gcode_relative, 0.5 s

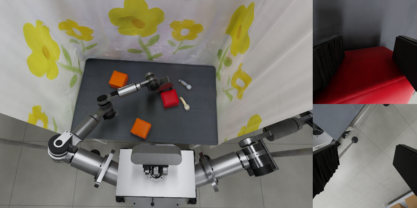R 287 -515 387, -1 1 -100, 67 -74 -1, 72. L 471 -56 45, 9 -37 -93, 28 -88 38, 60. Camera -27 -3 1301, 30 1 -95, 3 -100 0

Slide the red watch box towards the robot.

T2 G91 G1 X-23.3 Y-8.8 Z0.6 A0.1 B-0.2 C-2.1 S58.8
